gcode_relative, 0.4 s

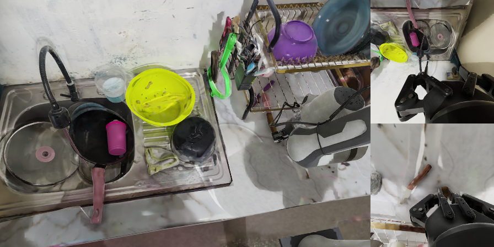R 393 -393 21, 12 1 -99, -13 99 -1, 21. L 350 434 400, 49 -3 -87, 1 100 -3, 87. Camera 127 58 794, 43 -14 -89, -17 -98 7

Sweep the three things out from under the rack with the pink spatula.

T1 G91 G1 X16.8 Y-0.6 Z2.8 A0.1 B-2.4 C0.0 S0.0
T2 G91 G1 X0.0 Y0.0 Z0.0 A0.0 B0.0 C0.0 S87.5
